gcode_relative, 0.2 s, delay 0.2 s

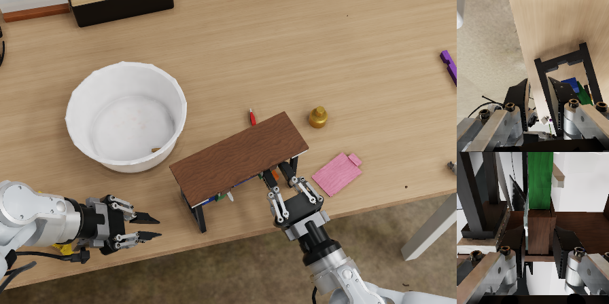R 578 -91 138, 95 24 19, -24 97 0, 24. L 519 124 88, 3 -66 -75, 99 -6 10, 22. Camera 181 80 1010, 44 -11 -89, -24 -97 0

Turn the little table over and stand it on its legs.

T1 G91 G1 X0.0 Y0.0 Z0.0 A0.0 B0.0 C0.0 S0.0
T2 G91 G1 X0.0 Y0.0 Z0.0 A0.0 B0.0 C0.0 S21.9
